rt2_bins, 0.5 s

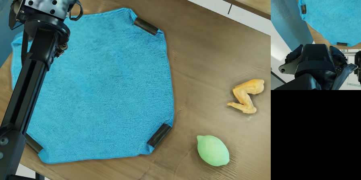R 275 155 169, -25 38 -89, -29 -91 -30, 56. Camera 103 -116 710, 30 17 -94, 49 -87 0

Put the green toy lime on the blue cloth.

0 129 97 123 123 110 185 0
